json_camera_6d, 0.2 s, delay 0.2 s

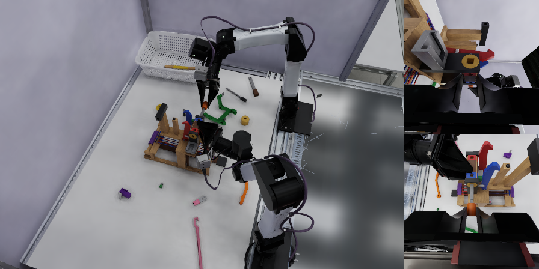R 11 -115 1133, -24 97 -6, -96 -23 18, 20. L -10 -26 1082, -89 -37 26, 0 -57 -82, 30. Camera 1074, -1 -57 -82
{"right": {"position": [0.011, -0.115, 1.133], "rotation": [-0.161, -0.102, -0.982, -0.956, -0.229, 0.181], "gripper": 0.020}, "left": {"position": [-0.010, -0.026, 1.082], "rotation": [-0.453, 0.735, -0.504, -0.002, -0.566, -0.824], "gripper": 0.030}}

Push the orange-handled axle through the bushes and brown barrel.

{"right": {"position": [0.009, -0.111, 1.130], "rotation": [-0.174, -0.115, -0.978, -0.955, -0.224, 0.196], "gripper": 0.000}, "left": {"position": [-0.010, -0.027, 1.082], "rotation": [-0.453, 0.736, -0.503, -0.003, -0.566, -0.825], "gripper": 0.000}}
